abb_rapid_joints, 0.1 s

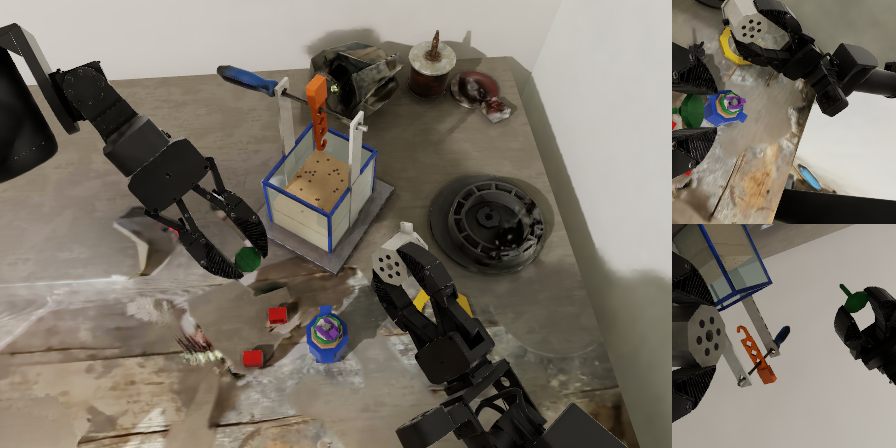R joints -8 -30 45 -99 43 -7 -22, 465 31 153, 73 64 21, 13 -44 89, 52. L joints 67 132 35 -71 59 -53 -73, 415 207 210, -34 -64 -69, -74 63 -22, 29. Camera 150 59 777, 50 8 -86, 15 -99 0
T_ROB_R: MoveAbsJ [-7.9,-29.6,44.5,-98.6,43.4,-7.5,-21.7], vmax, fine, tool0;
T_ROB_R: g_MoveTo 51.9;
T_ROB_L: MoveAbsJ [67.3,132.2,35.5,-71.2,58.7,-52.6,-73.2], vmax, fine, tool0;
T_ROB_L: g_MoveTo 29.1;

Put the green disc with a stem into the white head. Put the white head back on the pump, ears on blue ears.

T_ROB_R: MoveAbsJ [-7.5,-30.6,46.3,-102.9,58.4,1.8,-22.6], vmax, fine, tool0;
T_ROB_R: g_MoveTo 11.0;
T_ROB_L: MoveAbsJ [67.0,132.1,36.8,-72.8,67.3,-48.8,-76.3], vmax, fine, tool0;
T_ROB_L: g_MoveTo 0.0;
